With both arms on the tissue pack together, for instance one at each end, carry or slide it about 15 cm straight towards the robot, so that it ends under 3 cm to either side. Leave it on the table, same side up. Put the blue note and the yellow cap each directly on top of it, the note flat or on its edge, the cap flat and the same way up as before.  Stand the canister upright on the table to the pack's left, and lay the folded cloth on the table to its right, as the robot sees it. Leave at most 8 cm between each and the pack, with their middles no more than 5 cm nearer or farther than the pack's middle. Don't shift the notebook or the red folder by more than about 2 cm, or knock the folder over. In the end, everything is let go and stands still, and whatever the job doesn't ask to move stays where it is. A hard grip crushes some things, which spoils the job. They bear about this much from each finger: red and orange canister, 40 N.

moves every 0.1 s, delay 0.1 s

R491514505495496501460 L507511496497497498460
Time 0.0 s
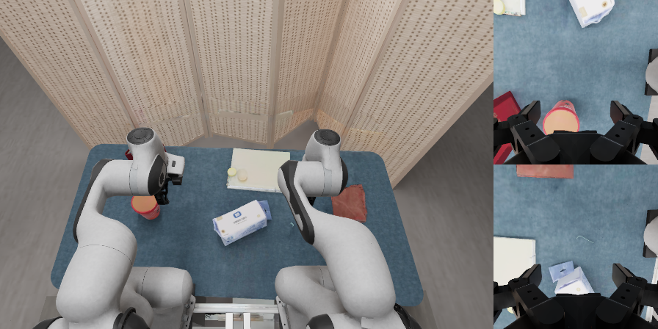C559 R557743365500600498500498400085e558657249 L434741365500600500499500400085e433658246

R483527509489492501460 L514522491493494495460
R470549517481485503460 L526541484487488491460
R459566525474481504460 L536557478482485488460
R452578532469478504460 L542569474478482486460
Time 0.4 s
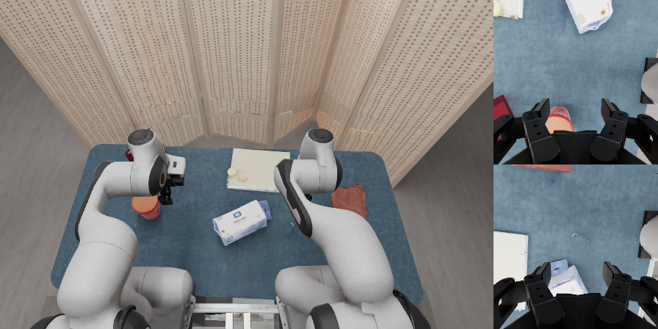C559 R551751365499599487510487401053e559653262 L439747361508599493507493401054e433656250

R449585537467477504460 L544573474477481486460
R449587540466477505460 L544575476477480486460
R449587540466477505466 L544574477477480486464
R457574535470480505475 L542573478477480487473
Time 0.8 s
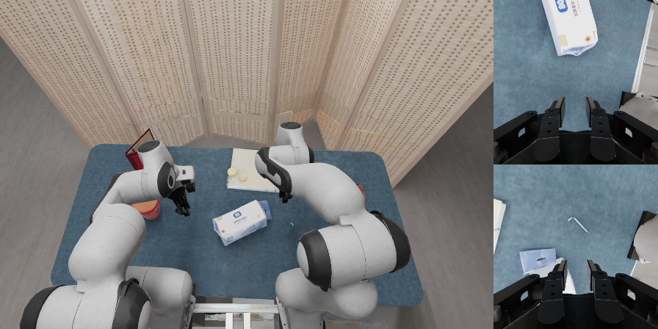C559 R538773373504591459532460414015e555651297 L452767353526593475521469407018e432652263

R463560529474484504485 L541571478478480487482
R476537521482490503494 L533561482481483490491
R487517514489494503500 L526552486484486492500
R494503509494497502500 L516535492490492495500
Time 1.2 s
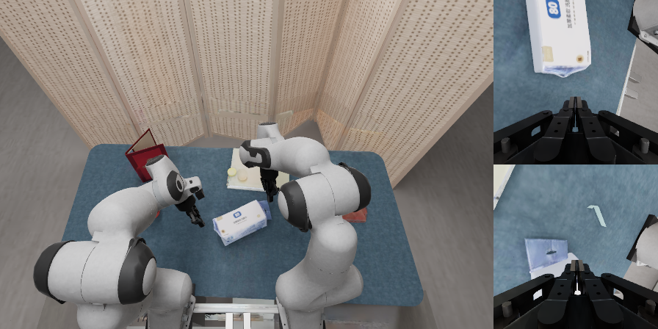C559 R529790379508582443543445428001e549660324 L463783347542583463532449420001e433649281

R498495505496498502500 L508521498495496497500
R499493502497499501499 L504511502498498498499
R500495500497499501499 L502505505
R500498499 L502503505
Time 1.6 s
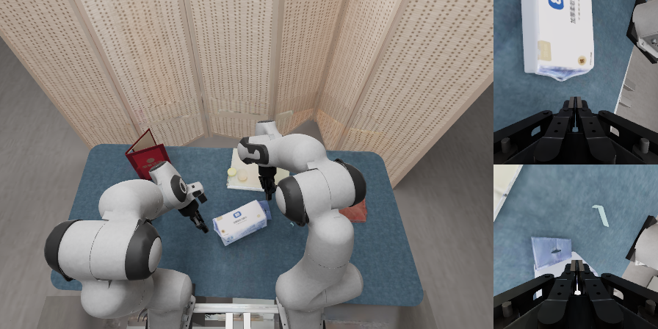C559 R529788380508580441545444430001e549662328 L464788345544581460534444424001e433649289

L502504504
R500502499 L502504502
R500503500 L501504501
R499502500 L501504501
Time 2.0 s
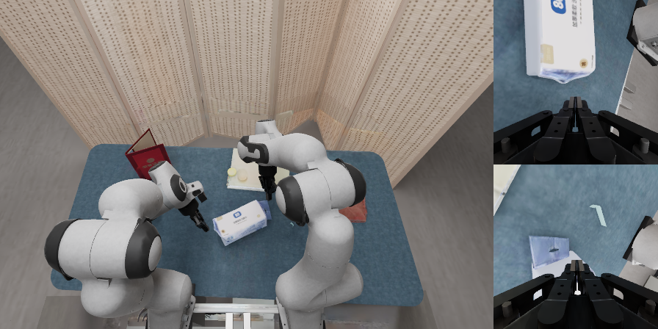C559 R529788380508580440545444431001e549662328 L465788346545580461534444424001e433649290

L500502501
hold
hold
hold
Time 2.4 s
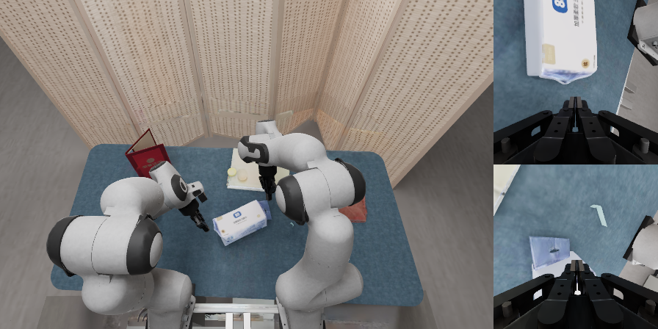C559 R529789380508580440545443431001e549662329 L465789346545580461533444424001e433649291

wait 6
R500512496 L503511498
R499525493 L507524497
R498537489 L511536496
R496548487 L513546494
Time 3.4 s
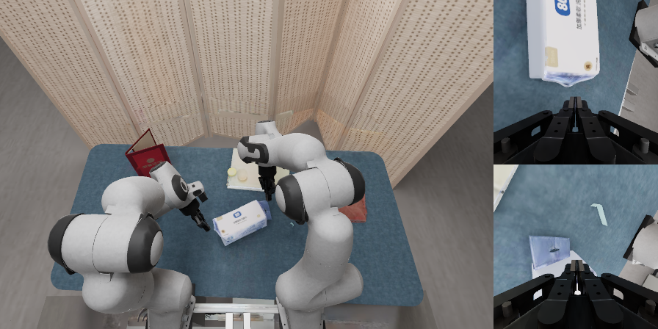C559 R528791379508579439545443432001e548663330 L466792347547580463534445424001e434650295

R493543487 L514541494
R490533488 L514533497
R488521491503501500499 L515521502
R486512493504501499499 L517512508
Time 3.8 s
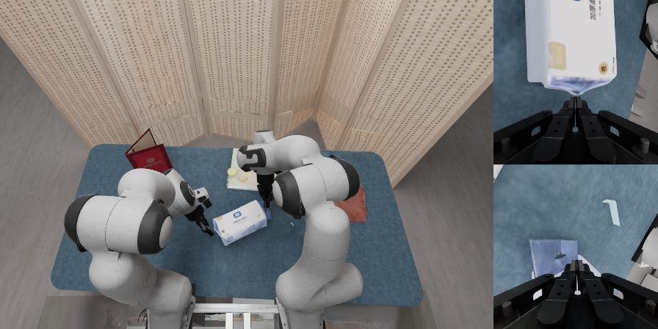C559 R526802375507578437546442433001e547666334 L470802345546580461534444424001e437652304

R485508493504501499499 L518507511
R485507492504501499499 L518506511
R489506494504501499499 L514505508
R494506495504501498499 L509505504
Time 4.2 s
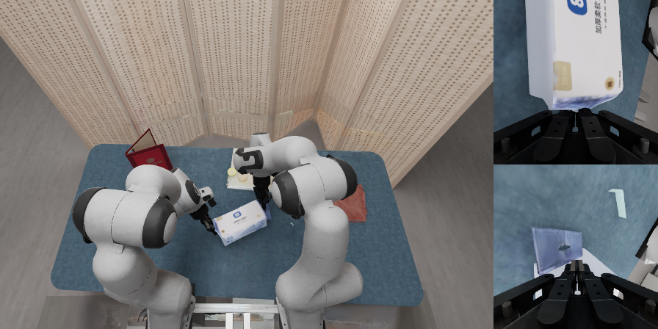C559 R523802374507578438546442433001e546666334 L474802347546580461533444424001e438653307

R498506480504506498499 L506505495500504501499
R500506465503510499499 L504505486500509501499
R503506442503516499499 L502505474500515501499
R505505422503520499499 L501505463499520501499
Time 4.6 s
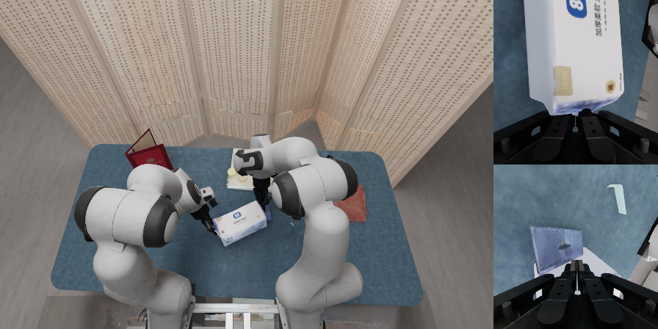C559 R523803370503578438542442430001e547664331 L473803346544580459529445422001e439653307

R506505409503522499499 L501503456499522501499
R506504402503523498499 L502501453499524500499
R504503401503523498499 L504498453500524500499
R503502403503523497499 L505496453500523500499
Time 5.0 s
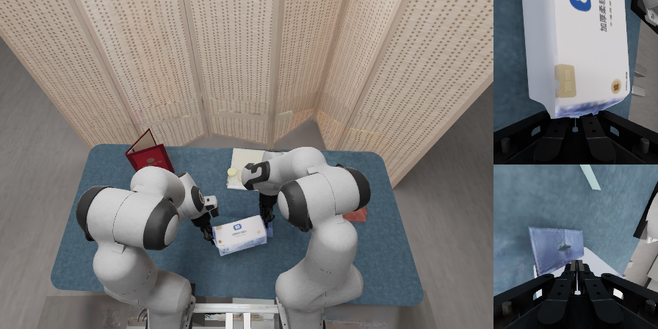C559 R525804348489577438526442423001e550657320 L472805335533580450512444418001e440653306

R501502416504519497499 L506495459500520500499
R500501429504516497499 L507495465500517500499
R499501453505510497499 L508495476500512500499
R498501473505506498499 L508495485500507500499
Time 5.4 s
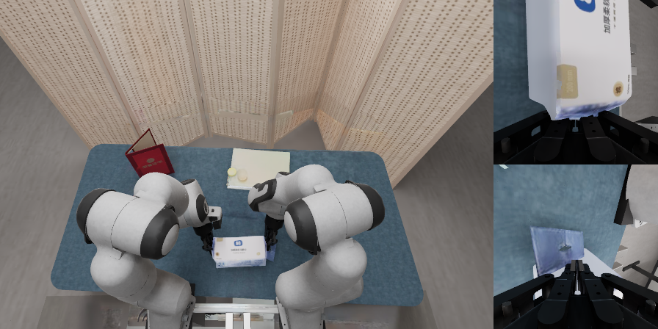C559 R526804327480577440512441420001e552652308 L472806325525580445498444417001e441652303

R507498490505503498499 L497492494501504500499
R516495499504502499499 L486489499
R527484508506498500499 L484481515
R539475513507493501499 L483474530
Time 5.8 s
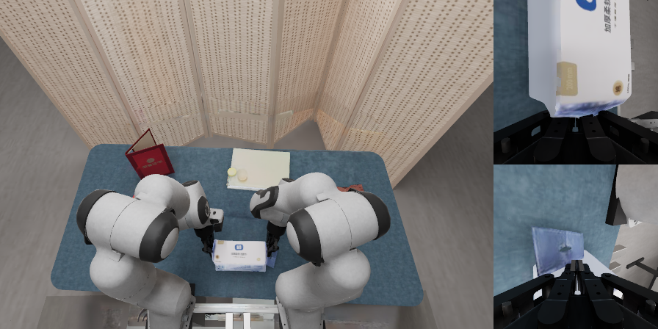C559 R528803325479579442510443419001e553650301 L471805325522581445496445417001e440652302

R544472523512482505530 L488466550
R544472532517473509530 L493461566
R537481538521466512527 L499463577501500502540
R531490540522463513519 L503468582502500504540
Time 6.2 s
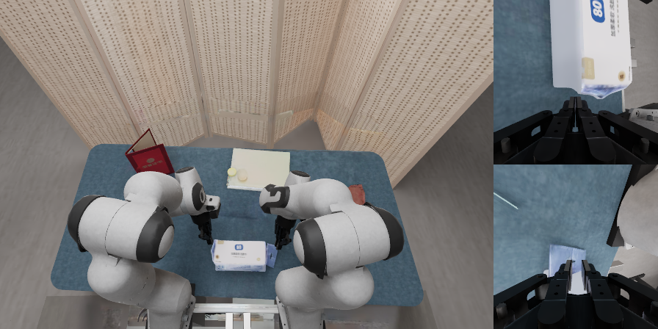C559 R540796335484585449531455416022e556649293 L469796342524582448494448415005e438651301

R527497540522461513510 L508481583505501506540
R526503541522461513500 L512492582508502507540
R526506542522461513500 L515502582510502509540
R526506542522461512500 L519509583513502510536
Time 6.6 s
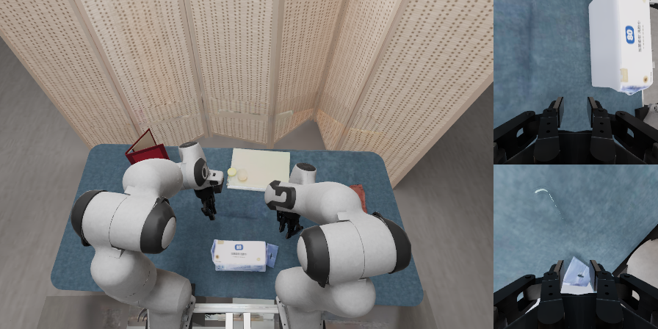C559 R546794347487592463566480427032e557649289 L471789367521588457494458410039e439653307

R523506536520466510500 L523513585516503510527
R519507530516471508500 L525514586517503510519
R513507519511481504500 L526513587518502510510
R509507511506488502500 L525512589519502510500
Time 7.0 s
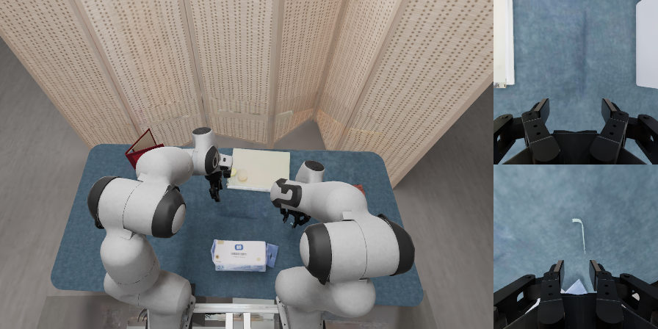C559 R551795356486596475585498447032e559649290 L477791391512596474493475404066e443657317

R506506506504494500500 L525511589519501509500
R504506504503496499500 L524510589519501509500
R504506504503497499500 L520509577516500507500
R504506503502497499500 L516509565513500506500
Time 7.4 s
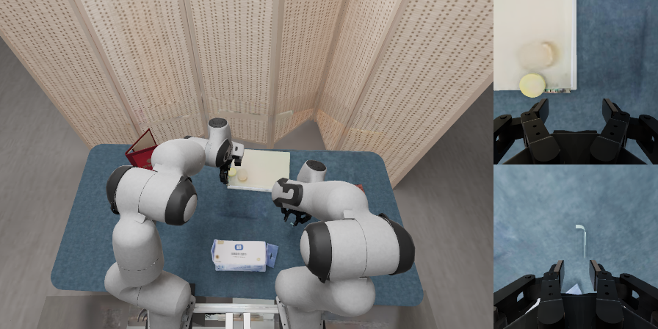C559 R551795357486596476587500450032e559649291 L484793415504600493490493401066e448663326

R503505501 L510507543508499504500
R502504500 L505504527505498503500
R501502499 L501501516503498503500
R500501499 L500499510502498502500
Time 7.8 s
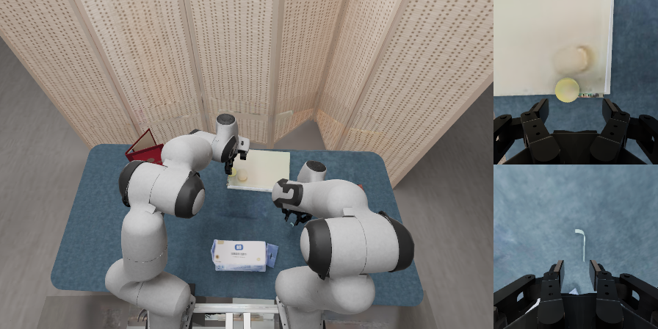C559 R552796357488596477588500452032e559649292 L486796423502600498489498401066e451668332

L500498508502498502500
L500498507502498502500
L500498506
L500500504
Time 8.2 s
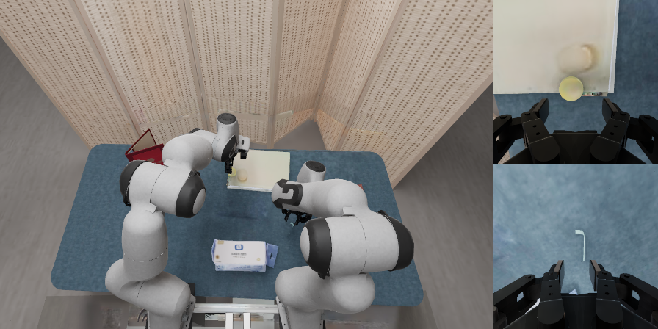C559 R552796357488596477588500452032e559649292 L486795425501600500490500400066e451668332

hold
hold
hold
hold
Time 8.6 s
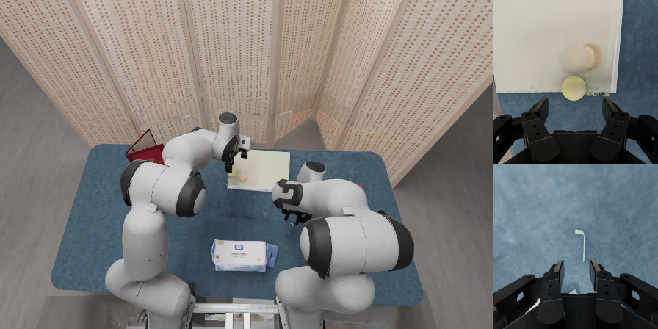C559 R552796357488596476588500452032e559649292 L486795426500600500491500400066e451668332

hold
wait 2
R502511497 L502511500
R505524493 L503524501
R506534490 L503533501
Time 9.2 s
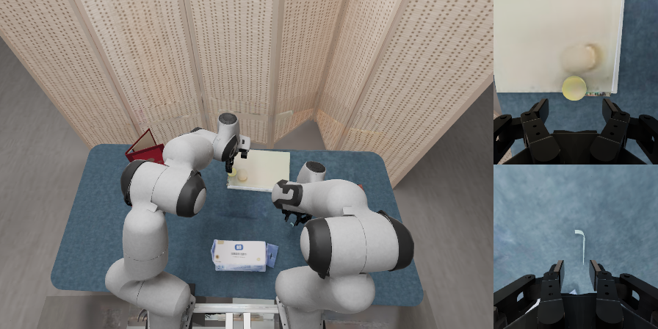C559 R553798357488597478588500452032e559649294 L487796426500600501491501400066e452670333

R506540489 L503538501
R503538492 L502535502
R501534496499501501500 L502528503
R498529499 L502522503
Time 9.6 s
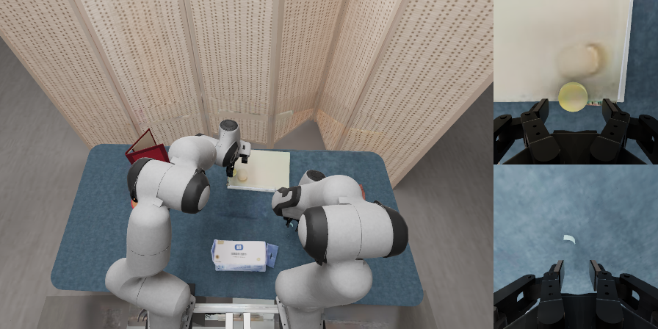C559 R555807353489597478588499452032e558650301 L487807425500600500491500400066e453673337

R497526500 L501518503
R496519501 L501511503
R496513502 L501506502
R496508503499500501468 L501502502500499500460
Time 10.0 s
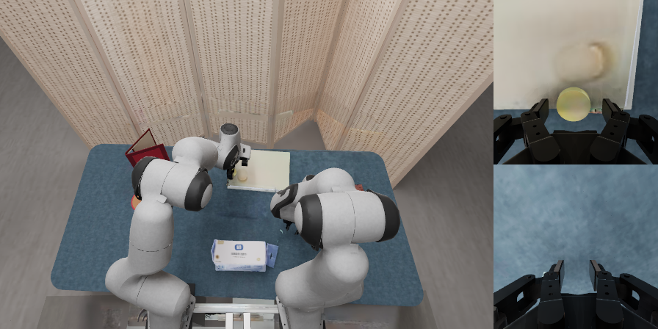C559 R555812352489597478587499451032e558652308 L487812426500600500491500400066e454676340

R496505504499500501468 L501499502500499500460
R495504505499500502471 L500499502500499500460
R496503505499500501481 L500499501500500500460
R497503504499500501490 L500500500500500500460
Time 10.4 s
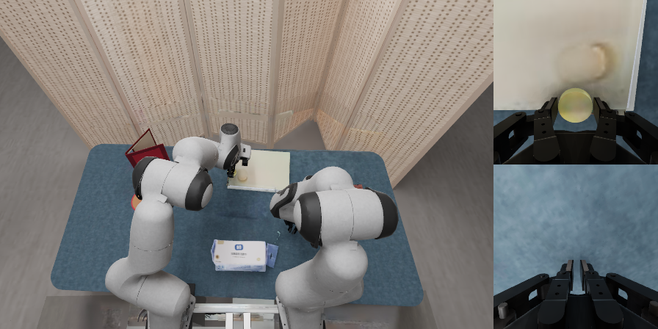C559 R555813353488597478587500451001e557652309 L487811426500600500491500400040e454676340

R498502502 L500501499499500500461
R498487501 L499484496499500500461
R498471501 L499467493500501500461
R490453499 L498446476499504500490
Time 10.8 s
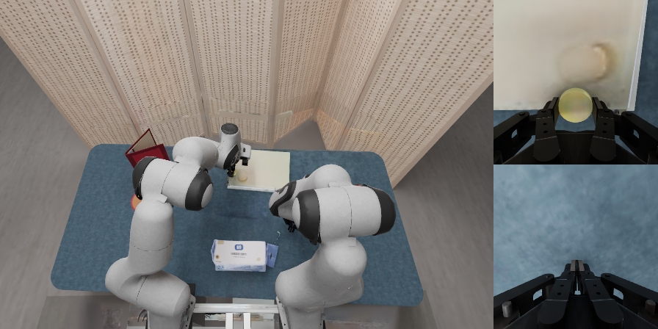C559 R554813354487597477588500452001e557652308 L488811427500600501491501400040e454675338

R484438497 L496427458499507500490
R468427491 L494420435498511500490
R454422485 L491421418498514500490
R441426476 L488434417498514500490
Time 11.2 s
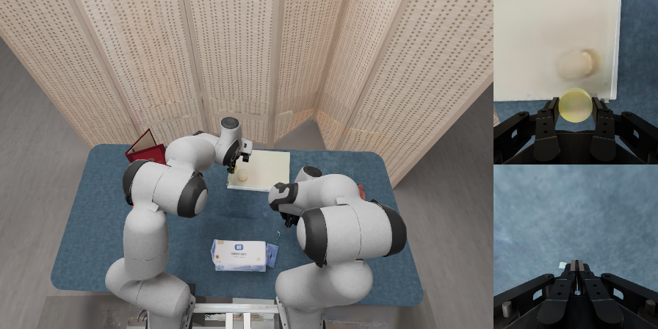C559 R546797355485596476588501452001e558650293 L489792420501600502486502401040e451666328

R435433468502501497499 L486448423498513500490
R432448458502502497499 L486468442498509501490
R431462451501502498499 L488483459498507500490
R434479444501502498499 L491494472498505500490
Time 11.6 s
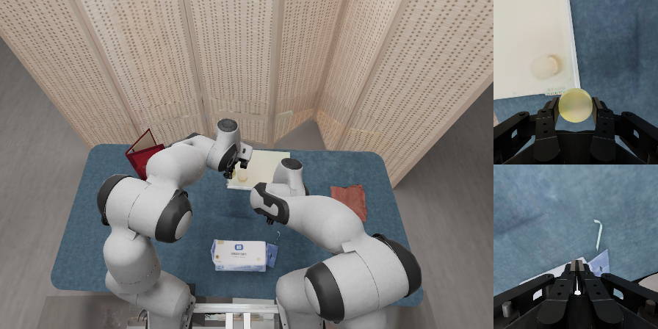C559 R522780349486596477589501454001e560650273 L487779406500600502478502402040e446656313

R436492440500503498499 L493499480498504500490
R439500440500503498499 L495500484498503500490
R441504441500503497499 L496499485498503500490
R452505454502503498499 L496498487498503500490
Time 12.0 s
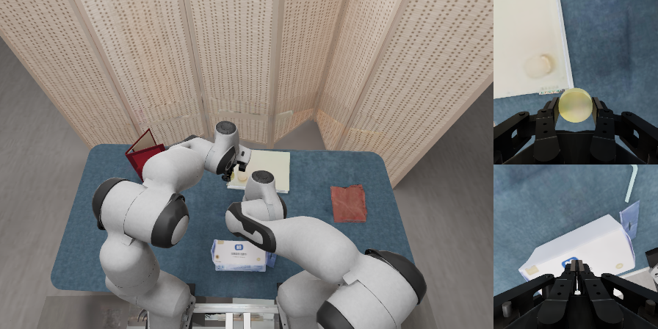C559 R499778331486596475589501455001e562651265 L486780403500600501476501403040e445655310

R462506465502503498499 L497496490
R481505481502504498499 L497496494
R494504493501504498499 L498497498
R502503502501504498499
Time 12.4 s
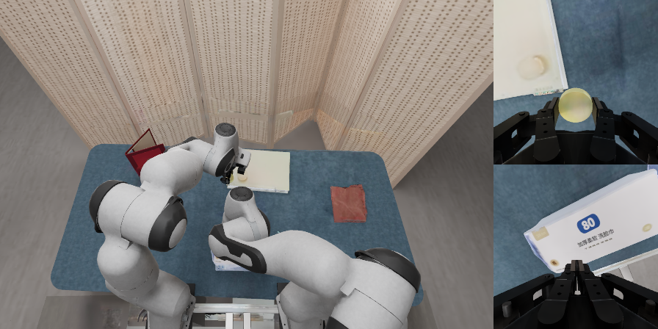C559 R489779321487596476589500455001e563651264 L485779400500600500474500403040e444654309

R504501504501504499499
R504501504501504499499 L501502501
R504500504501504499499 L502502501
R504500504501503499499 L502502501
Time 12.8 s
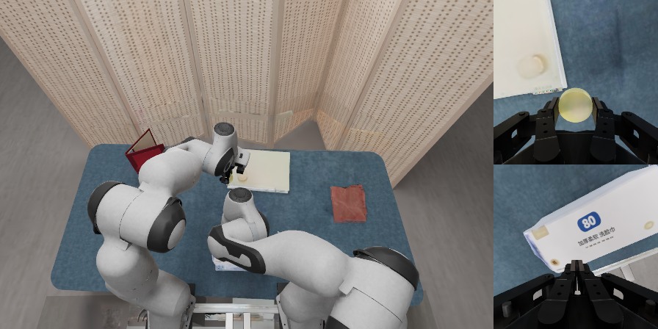C559 R488779322487596476588500453001e562651265 L485779400500600500474500403040e444654308

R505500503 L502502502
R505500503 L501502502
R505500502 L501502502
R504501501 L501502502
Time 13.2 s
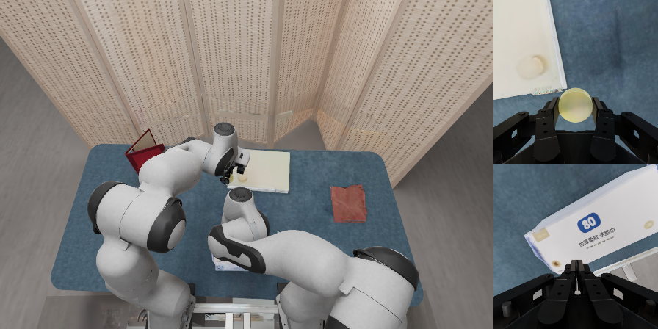C559 R489779322487596476587500451001e562651265 L485779400500600500474500403040e444654308

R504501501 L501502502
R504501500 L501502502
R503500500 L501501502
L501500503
